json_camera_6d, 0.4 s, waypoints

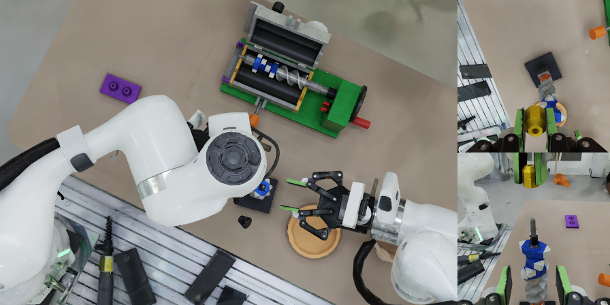R 121 85 1091, -93 -22 28, 27 -96 13, 47. L 9 46 1026, 0 11 99, 63 -77 8, 23. Camera 1325, 0 -11 -99
{"right": {"position": [0.121, 0.085, 1.091], "rotation": [-0.244, -0.194, -0.950, 0.266, -0.956, 0.127], "gripper": 0.047}, "left": {"position": [0.009, 0.046, 1.026], "rotation": [-0.774, -0.630, 0.073, 0.634, -0.769, 0.085], "gripper": 0.023}}

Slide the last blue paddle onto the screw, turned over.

{"right": {"position": [0.121, 0.088, 1.130], "rotation": [-0.188, -0.165, -0.968, 0.246, -0.962, 0.116], "gripper": 0.046}, "left": {"position": [0.050, 0.056, 1.029], "rotation": [-0.686, -0.723, 0.083, 0.728, -0.681, 0.079], "gripper": 0.000}}
